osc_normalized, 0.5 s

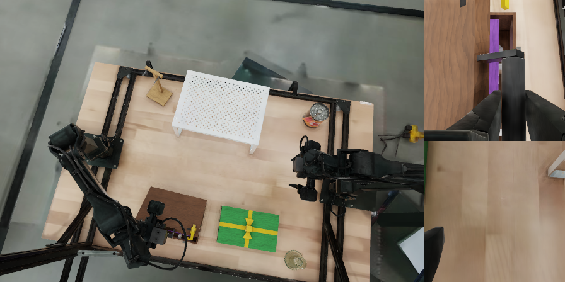R -2 -244 218, 1 47 -88, 100 -1 0, 79. L -262 146 168, -4 -47 -88, -100 8 1, 13. Camera -198 -5 1147, 27 4 -96, 16 -99 0

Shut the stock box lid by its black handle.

[0.000, 0.000, 0.000, 0.000, 0.000, 0.000, -0.99, -0.165, 0.010, -0.300, -0.001, -0.002, 0.000, 1.00]
